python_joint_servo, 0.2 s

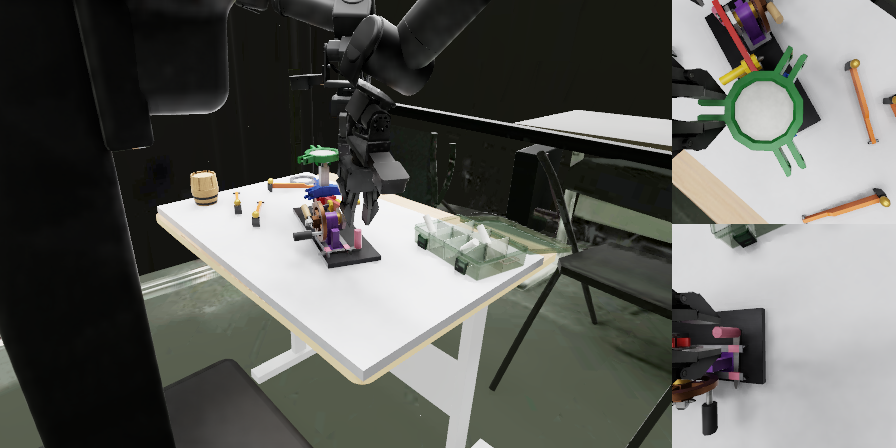R joints 86 -146 -35 -122 89 -23 27, 239 -135 89, 9 22 -97, -93 38 0, 26. L joints 99 163 78 -82 -52 -68 -46, 355 35 171, -1 1 -100, 78 62 0, 22. Camera -279 -695 402, 59 71 -40, 77 -64 0
right.servo_j([1.507, -2.550, -0.610, -2.122, 1.556, -0.402, 0.473])
right.gripper.move(0.026)
left.servo_j([1.733, 2.845, 1.361, -1.438, -0.915, -1.183, -0.809])
left.gripper.move(0.022)

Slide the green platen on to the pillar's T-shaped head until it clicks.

left.servo_j([1.736, 2.859, 1.359, -1.438, -0.897, -1.171, -0.822])
left.gripper.move(0.000)
